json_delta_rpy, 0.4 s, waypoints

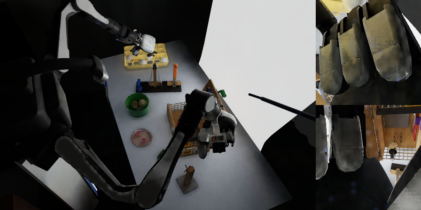R 427 -314 283, -49 -31 -81, -81 -17 56, 89, tips 28 131 69, 32 14 79, 22 72 5, 35 72 -11, 51 70 -24. L 435 467 89, -24 -11 -96, 94 -28 -20, 55, tips 34 -113 75, 37 -32 76, 19 -71 12, 34 -70 -2, 41 -78 -26. Camera 122 -570 1023, 22 56 -80, 93 -37 0

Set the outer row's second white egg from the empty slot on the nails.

{"right": {"position": {"x": 0.0, "y": 0.1, "z": 0.0}, "rotation": {"roll": -0.1, "pitch": 0.0, "yaw": -0.1}, "grip": 0.99, "thumb": {"thumb_x": 0.1, "thumb_y": -0.2, "thumb_z": 0.0}, "index": {"index_x": 0.1, "index_y": 0.4, "index_z": 0.0}, "ring": {"ring_x": 0.0, "ring_y": 0.0, "ring_z": -0.1}}, "left": {"position": {"x": -0.4, "y": -1.3, "z": -49.4}, "rotation": {"roll": 0.0, "pitch": 0.1, "yaw": -0.2}, "grip": 0.65, "thumb": {"thumb_x": 0.0, "thumb_y": 0.1, "thumb_z": 0.0}}}
